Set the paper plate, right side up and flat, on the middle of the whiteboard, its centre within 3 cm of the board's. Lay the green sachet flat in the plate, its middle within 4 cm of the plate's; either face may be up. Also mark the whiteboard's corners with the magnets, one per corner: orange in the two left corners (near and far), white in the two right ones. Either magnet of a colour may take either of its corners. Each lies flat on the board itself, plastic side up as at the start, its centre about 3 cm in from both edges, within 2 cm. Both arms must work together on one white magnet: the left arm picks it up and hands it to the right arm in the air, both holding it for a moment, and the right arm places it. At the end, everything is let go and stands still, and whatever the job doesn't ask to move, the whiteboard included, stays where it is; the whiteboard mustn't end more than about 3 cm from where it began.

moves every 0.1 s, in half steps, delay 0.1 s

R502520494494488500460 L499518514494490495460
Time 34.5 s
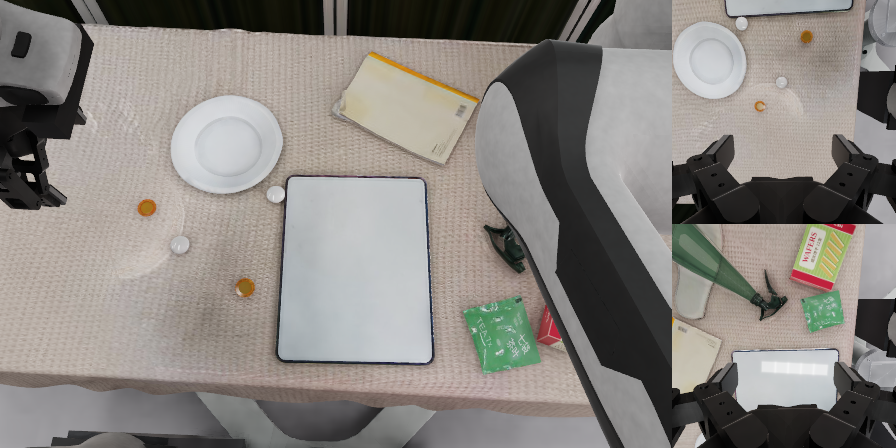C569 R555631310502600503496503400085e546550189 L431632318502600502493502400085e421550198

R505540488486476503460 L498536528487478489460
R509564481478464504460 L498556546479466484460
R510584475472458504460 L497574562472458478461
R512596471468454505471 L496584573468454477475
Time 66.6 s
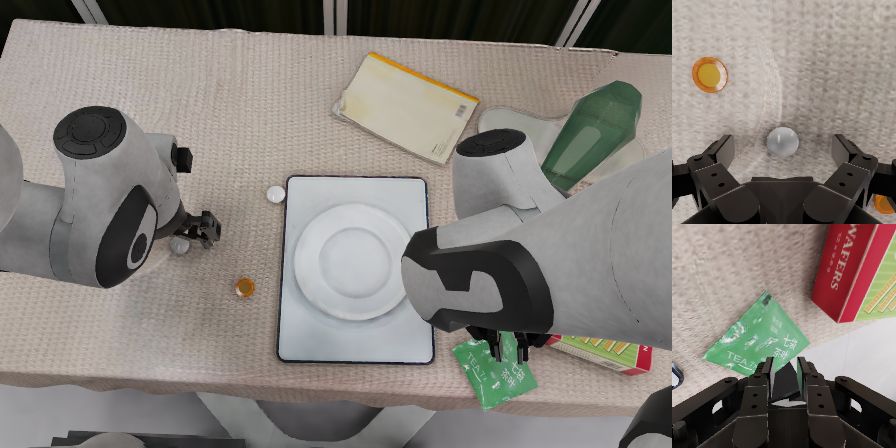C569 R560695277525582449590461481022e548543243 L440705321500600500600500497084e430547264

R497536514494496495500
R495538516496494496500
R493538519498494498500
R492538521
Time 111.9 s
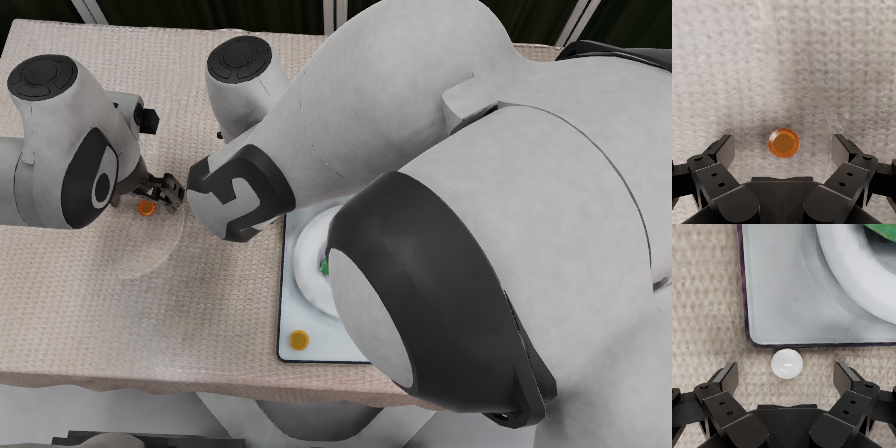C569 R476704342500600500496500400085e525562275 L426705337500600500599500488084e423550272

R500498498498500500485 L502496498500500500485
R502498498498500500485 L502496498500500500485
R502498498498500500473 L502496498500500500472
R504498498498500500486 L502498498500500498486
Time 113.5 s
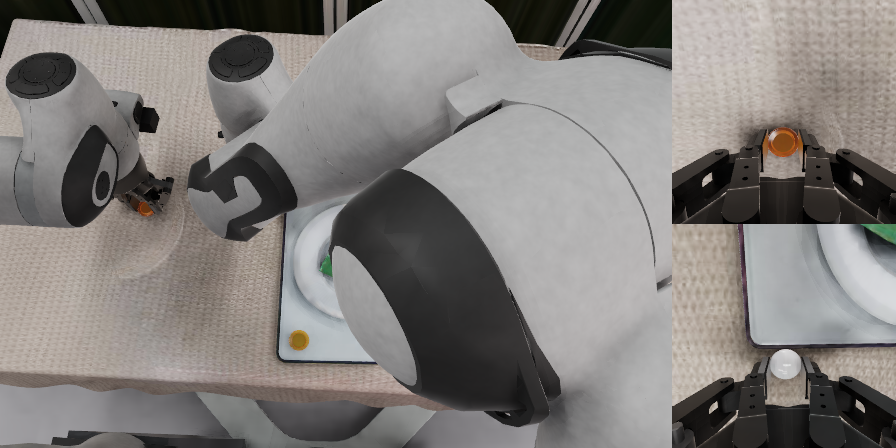C569 R476704343500600500497500400027e526562274 L426704337500600499599500487026e423549270

R520434496500472500490 L522434500
R536420497500464500490 L541422505
R562432493500462500490 L565438507
R581452487500464500490 L581458506
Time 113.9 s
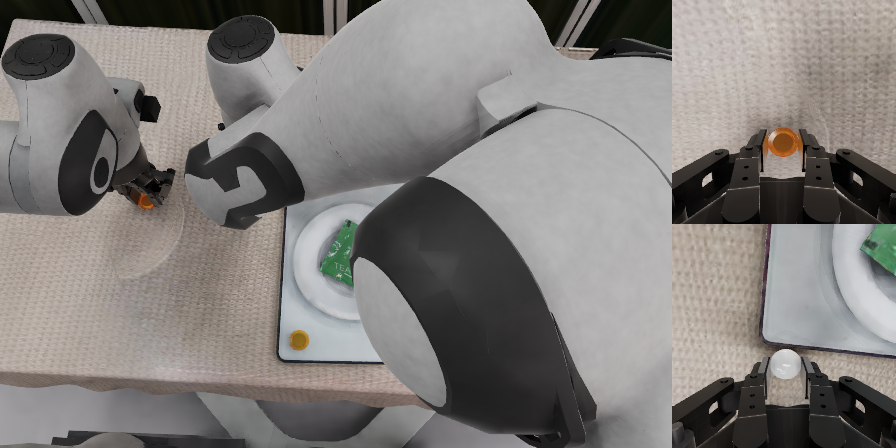C569 R479696344501600500516500401027e530558271 L430695337500600499599500486026e425547264

R593474480500468502490 L593482505
R594488476498470502490 L597496506
R592492476500470502490 L595502510
R587492481502470504490 L594502517
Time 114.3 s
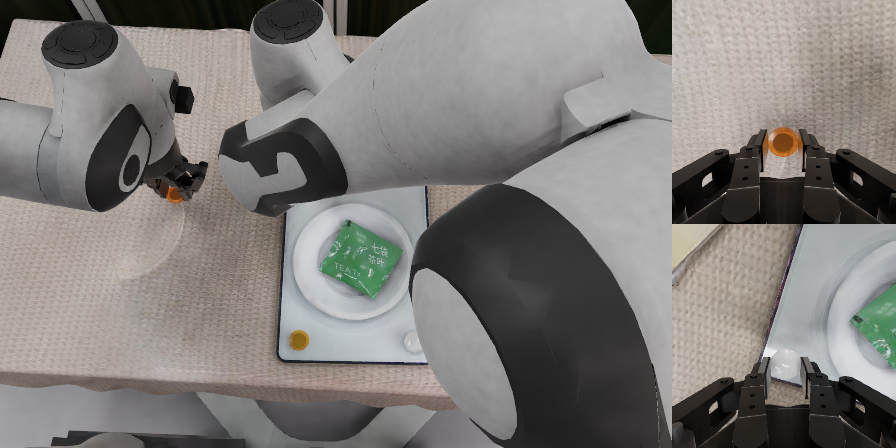C569 R494693344502600498533498406027e535554267 L444692336500600500599500486026e428545260

R583490483502470504490 L592504525
R581488483502472504490 L592506527
R581488485504472504490 L595510528
R581488487504474504490 L597516528
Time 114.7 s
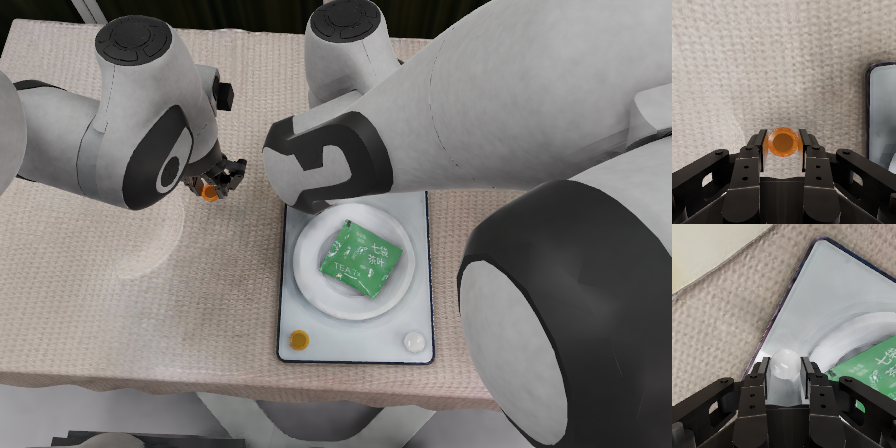C569 R508693343502600497549497413027e540552265 L458689337500600501599500487026e431545260

R581492487504474506490 L597520530
R579496488504474504490 L597522530
R571504488504474504490 L595526532
R559508489506476504490 L591528533
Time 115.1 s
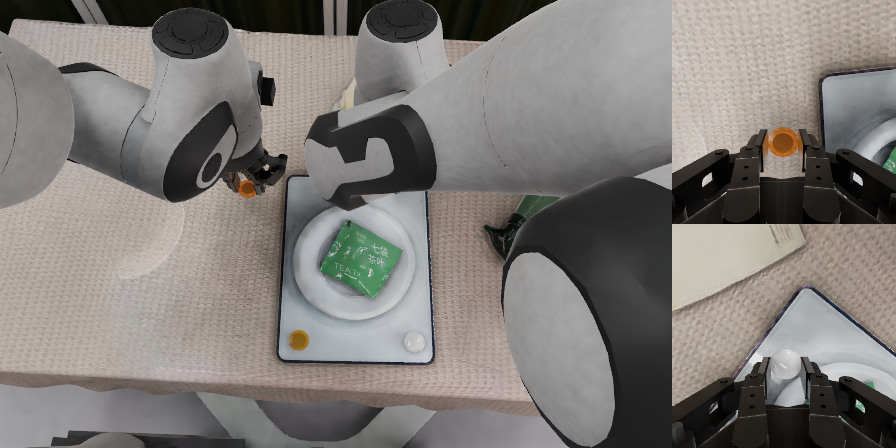C569 R519693342501600497560497420027e544551263 L470689338501600501599499487026e434546262

R537506491506484504490 L567530531
R527510492506484504490 L559534529
R521514492504484502490 L550538528
R516512495504488502490 L540536525
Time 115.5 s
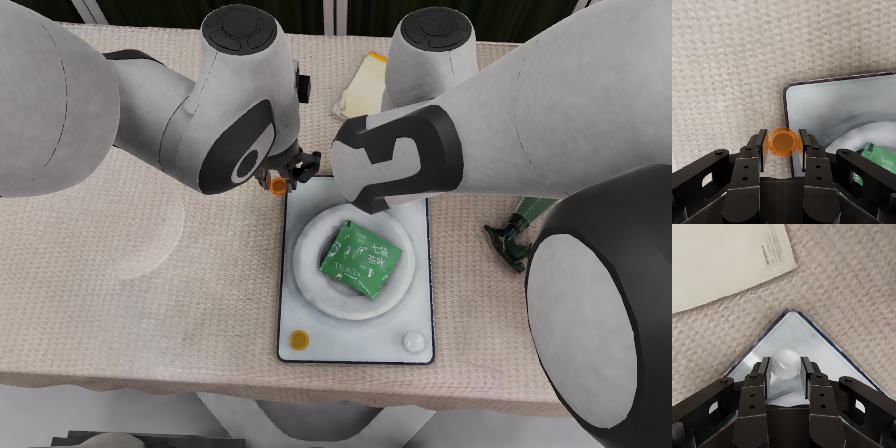C569 R526695341501600498569498428027e546550263 L481690339501600500599499487026e437548266

R514516497504488502490 L538538525
R512520501504490502490 L532540523
R510522501504490502490 L528540524
R508524501504492502490 L524540524
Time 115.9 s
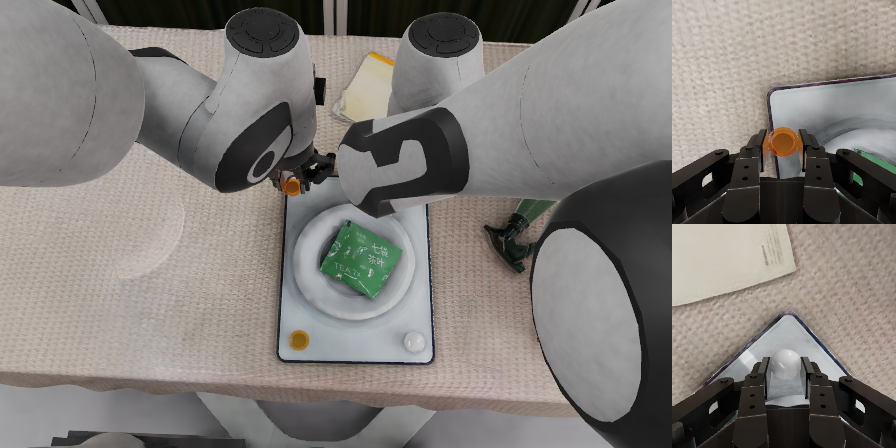C569 R528696341501600498573498432027e546551263 L485692339501600500599499487026e438550269

R506524502504492502490 L520542524
R506524504504492502490 L516542525
R504518504504494500490 L514538525
R504514504 L510538525
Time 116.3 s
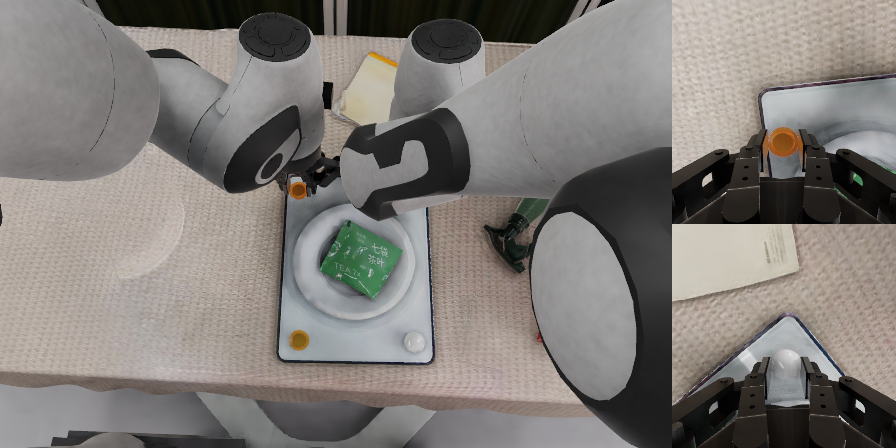C569 R528698340500600497576498435027e547551265 L487695339500600498599499487026e439551271

R504510504 L510540525
R504508506 L508536525
R504508506 L508532525
R504508504 L506528528
